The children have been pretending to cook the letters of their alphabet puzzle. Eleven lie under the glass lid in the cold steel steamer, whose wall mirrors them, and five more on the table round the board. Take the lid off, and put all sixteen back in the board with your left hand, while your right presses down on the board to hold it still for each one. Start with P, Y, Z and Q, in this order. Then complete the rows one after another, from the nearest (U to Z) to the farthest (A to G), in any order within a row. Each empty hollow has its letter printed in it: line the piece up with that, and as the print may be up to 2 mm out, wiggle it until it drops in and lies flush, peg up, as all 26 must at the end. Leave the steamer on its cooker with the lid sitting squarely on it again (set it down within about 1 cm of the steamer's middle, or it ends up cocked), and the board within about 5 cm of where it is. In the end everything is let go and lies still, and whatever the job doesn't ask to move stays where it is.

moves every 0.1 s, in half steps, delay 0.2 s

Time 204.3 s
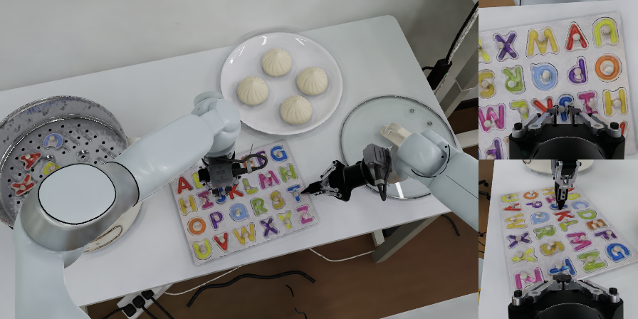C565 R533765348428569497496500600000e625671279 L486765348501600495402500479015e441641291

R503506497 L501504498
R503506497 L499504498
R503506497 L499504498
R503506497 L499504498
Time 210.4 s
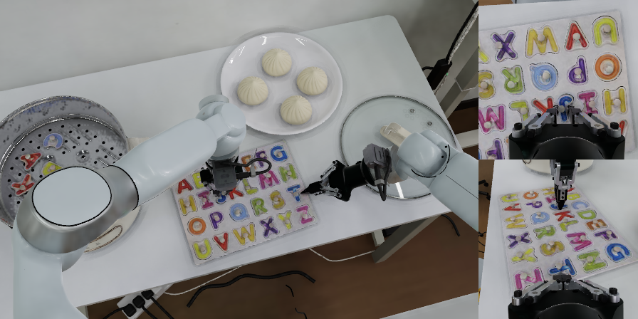C565 R533765348428569497496500600000e625671279 L486765348498600497402498480015e440643290

R503506497
R503506497
R503506497
R503506497
R503506497
R503506497
R503506497
R503506497
R503506497 L500500500
R503506497 L500496500
R503506497
R503506497 L500496500
R503506497 L499496502
R503506497 L499496504
R503506497 L497496503498500499490
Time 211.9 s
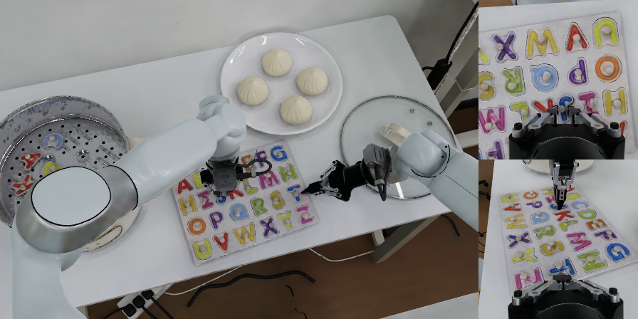C565 R533765348428569497496500600000e625671279 L486765347498600497402498480015e440643290

R503506497 L498494501494500498490
R503506497 L498496501493500496490
R503506497 L502498501493502496490
R503506497 Le508504502
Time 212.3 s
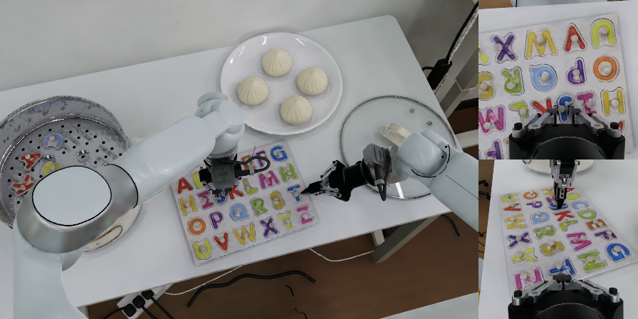C565 R533765348428569497496500600000e625671279 L486764347499600495402498480015e440643290

R503506497 L505504497
R503506497 L503506497
R503506497 L503506497
R503506497 L503506497
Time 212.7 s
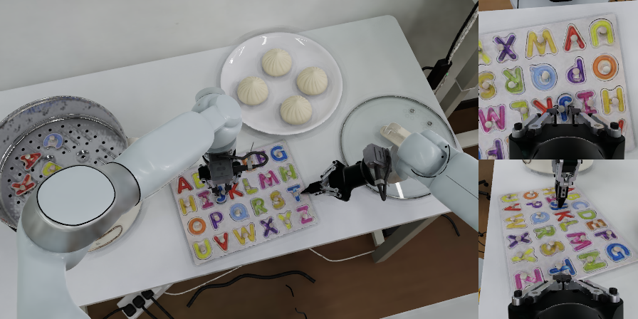C565 R533765348428569497496500600000e625671279 L486764348500600493402499481015e441643291

R503506497 L501504498
R503506497 L501504498
R503506497 L501504498
R503506497 L502504499
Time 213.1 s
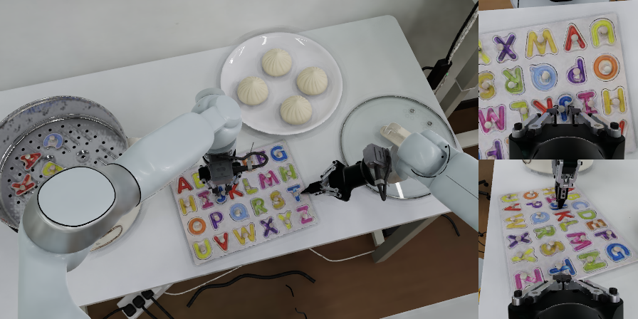C565 R533765348428569497496500600000e625671279 L486764348501600493402499481015e441644290

R503506497
R503506497 L500502500
R503506497 L496502499
R503506497 L498502501502500501490
